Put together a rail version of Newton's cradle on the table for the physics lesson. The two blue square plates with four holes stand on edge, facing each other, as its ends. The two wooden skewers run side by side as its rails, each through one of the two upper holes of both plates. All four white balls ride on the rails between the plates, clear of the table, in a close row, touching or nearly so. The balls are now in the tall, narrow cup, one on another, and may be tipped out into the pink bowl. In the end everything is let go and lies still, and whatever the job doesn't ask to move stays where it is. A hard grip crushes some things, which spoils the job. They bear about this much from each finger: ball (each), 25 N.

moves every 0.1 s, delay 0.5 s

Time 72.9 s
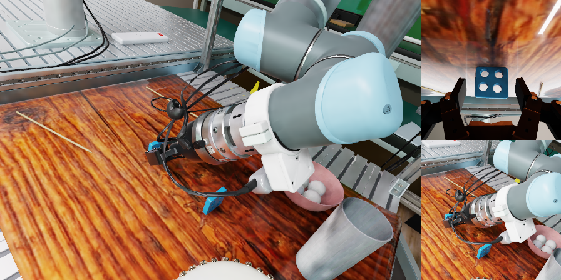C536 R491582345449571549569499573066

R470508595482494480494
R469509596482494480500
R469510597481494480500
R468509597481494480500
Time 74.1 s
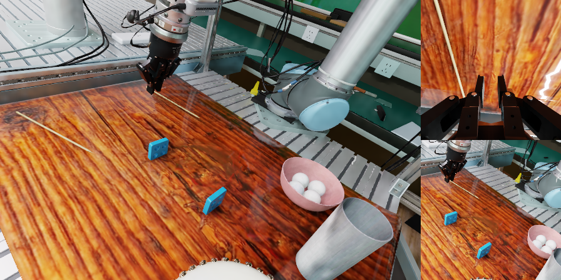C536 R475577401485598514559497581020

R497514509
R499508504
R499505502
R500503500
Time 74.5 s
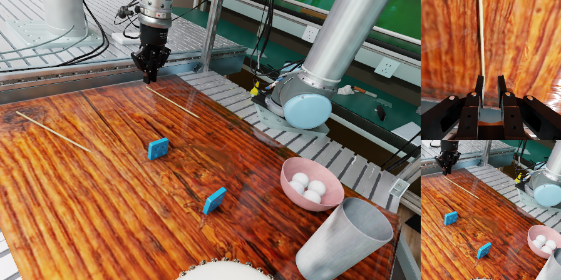C536 R469581419498600503556499583020

R499502500
hold
hold
hold
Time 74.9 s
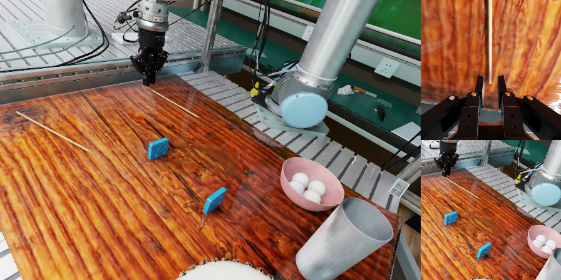C536 R468585422500600500555500583020

hold
hold
R500503500
R500507501
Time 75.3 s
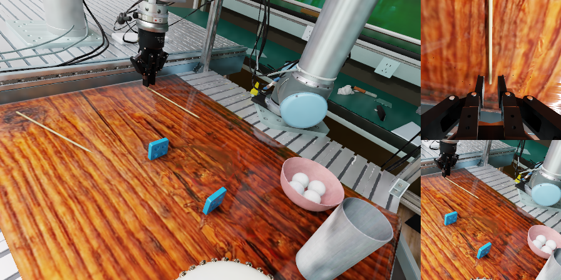C536 R467586423500600500555500583020

R500509501
R500510501
R500509501
R500507500
R500505500
R500503500
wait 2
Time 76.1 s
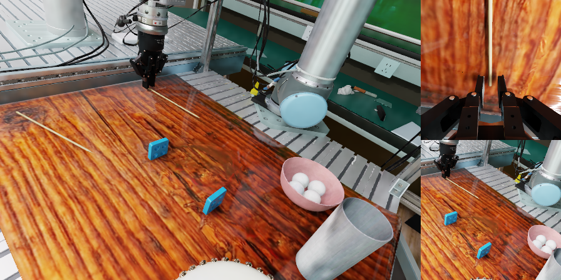C536 R467587423500600500555500583020

R501500500500501499480
R501500500500501499480
R501500500500501499480
hold
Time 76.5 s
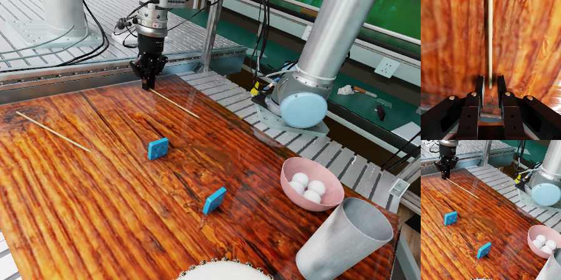C536 R467589423500600500555500583020

R500499500500500500487
hold
hold
R499493500
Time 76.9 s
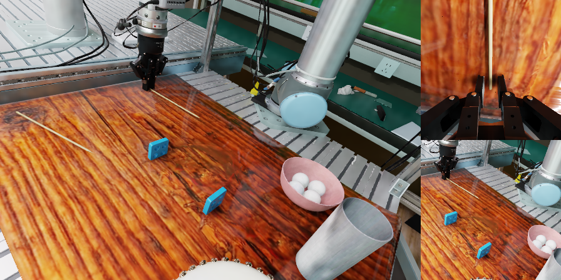C536 R467589423500600500556500583017

R499487500
R492480488500501500496
R484474477500504501496
R472479457500507500496
R462486441500510500496
R455494431500511500496
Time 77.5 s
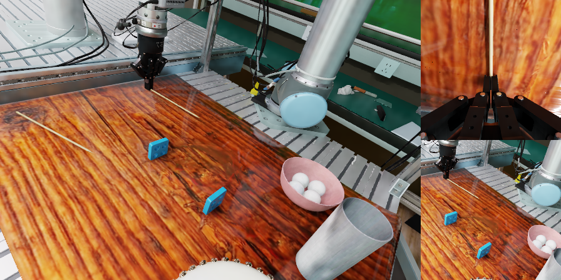C536 R467589423501600500556500583003

R452499425500512500496
R457501429500511500496
R464502434499510500496
R479502449499507500496
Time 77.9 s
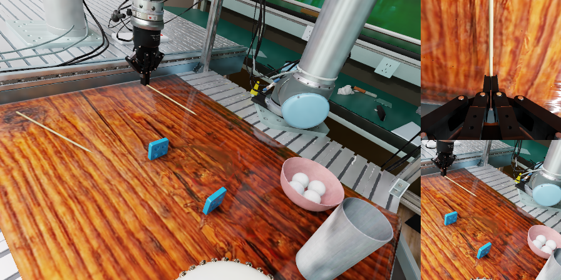C536 R464583418500600500558500581003

R492502461499505500496
R499501475
R501501485
R501501492
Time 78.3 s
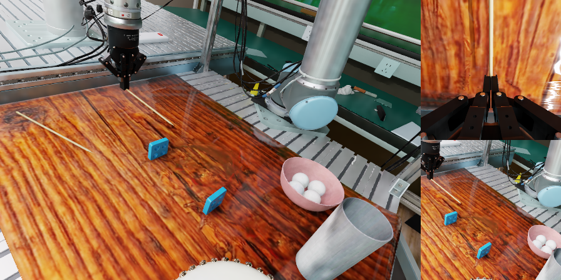C536 R453582401500600500566500575003

R501501496
R500501498
hold
hold
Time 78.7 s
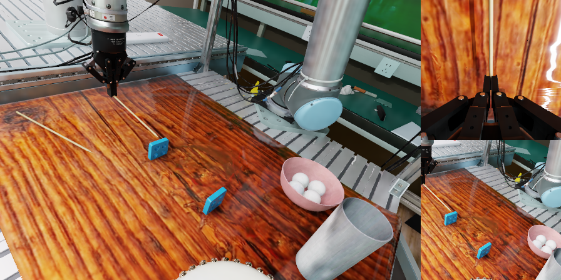C536 R450583391500600500569500572003

hold
hold
hold
R502500499
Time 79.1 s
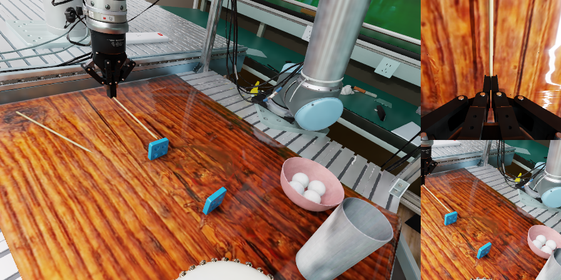C536 R450583390500600499570500572003

R503501497
R507501494
R510501491500499499496
R512500488
R514499486
R521499481
R526498476
R533498470
R537498465
R541498461
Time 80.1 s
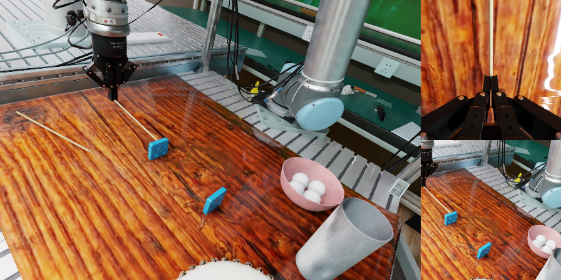C536 R452583387501600499569500572003

R543498459
R544498458
R544498457
R544498458
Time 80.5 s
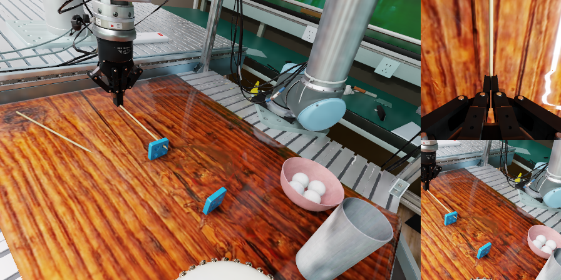C536 R457583382501600499569500572003

R543499458
R538499464
R533499469
R527499475
